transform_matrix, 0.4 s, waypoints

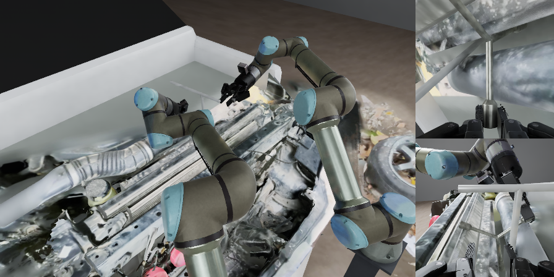R 728 -289 252, -6 97 -24, 100 4 -7, 34. L 814 -113 228, 26 -68 -68, 40 72 -57, 17. Camera -18 610 993, 53 -57 -63, -73 -69 0
right matrix: 0.063 0.996 -0.057 0.728 0.247 0.039 0.968 -0.289 0.967 -0.075 -0.244 0.252; gripper: 0.034
left matrix: -0.882 0.396 0.255 0.814 0.125 0.719 -0.684 -0.113 -0.454 -0.572 -0.683 0.228; gripper: 0.017

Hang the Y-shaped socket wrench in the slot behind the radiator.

right matrix: 0.063 0.996 -0.057 0.727 0.247 0.040 0.968 -0.288 0.967 -0.075 -0.243 0.252
left matrix: -0.882 0.396 0.254 0.813 0.126 0.718 -0.684 -0.113 -0.454 -0.572 -0.683 0.228; gripper: 0.032
